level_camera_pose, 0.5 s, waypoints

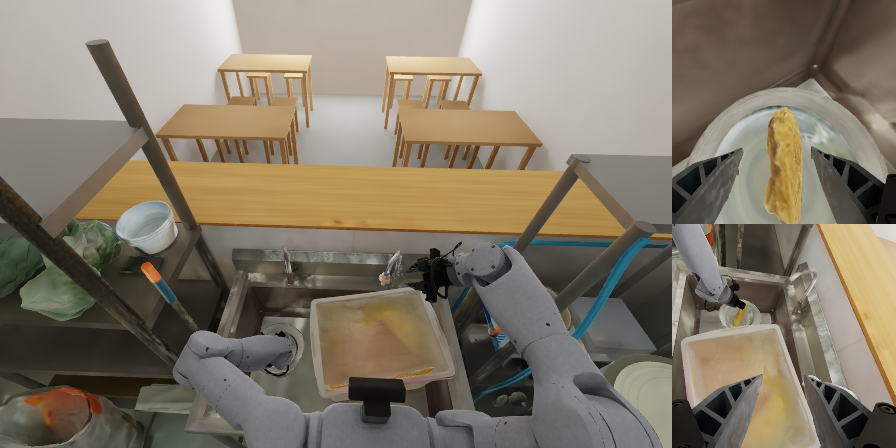R 205 703 477, -56 73 39, 22 -32 92, 33. L -281 1247 506, -34 84 43, 64 -13 76, 56. Camera 1457, 0 71 70, 100 0 0
R551676369444573539522468592033 L430812376466584543564487576056

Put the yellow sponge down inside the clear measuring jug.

R551676369444573539522468592034 L434783369466584543564486576066
